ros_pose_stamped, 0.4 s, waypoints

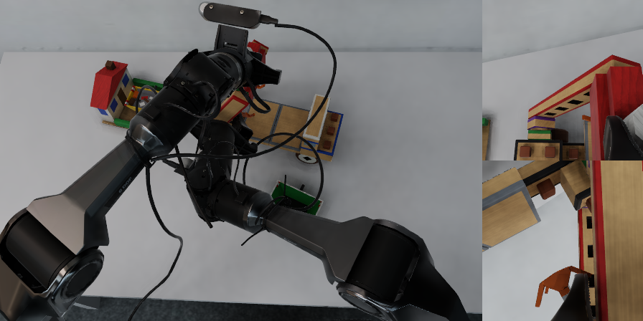R 410 75 166, 90 -1 -44, 24 85 47, 57. L 453 26 258, 68 -20 -71, -29 -96 0, 21. Camera 1 -6 849, 41 6 -91, 1 -100 -6
right_pose: {position: {x: 0.4103, y: 0.0754, z: 0.1659}, orientation: {x: 0.235, y: 0.817, z: 0.143, w: 0.507}}
right_gripper: {position: 0.0569}
left_pose: {position: {x: 0.4527, y: 0.0262, z: 0.2582}, orientation: {x: 0.914, y: -0.134, z: 0.378, w: 0.056}}
left_gripper: {position: 0.0206}

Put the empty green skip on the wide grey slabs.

right_pose: {position: {x: 0.3739, y: 0.0745, z: 0.1717}, orientation: {x: 0.240, y: 0.824, z: 0.142, w: 0.493}}
right_gripper: {position: 0.0575}
left_pose: {position: {x: 0.4526, y: 0.0261, z: 0.2580}, orientation: {x: 0.915, y: -0.134, z: 0.377, w: 0.057}}
left_gripper: {position: 0.0000}
